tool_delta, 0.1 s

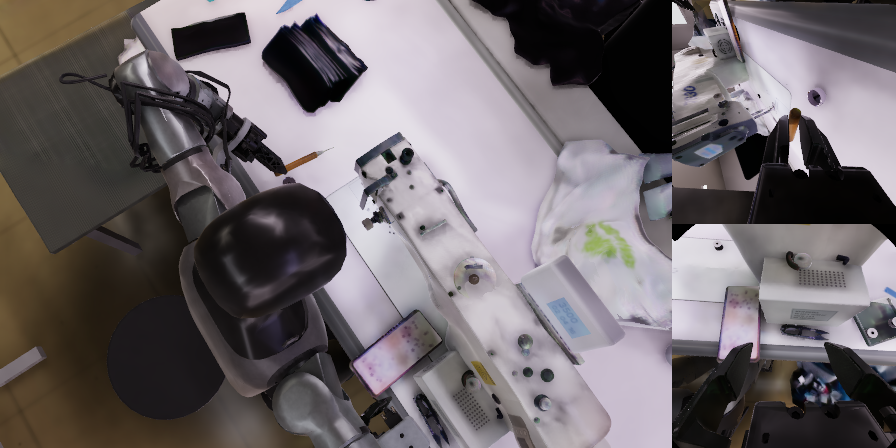R 108 958 -136, 54 74 40, 60 0 -80, 81. L -98 991 296, 69 57 -44, -34 80 49, 11. Camera 1051, 0 98 19, 100 0 0

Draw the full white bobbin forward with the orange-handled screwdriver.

R500500500500500500501 L504488513506496488489
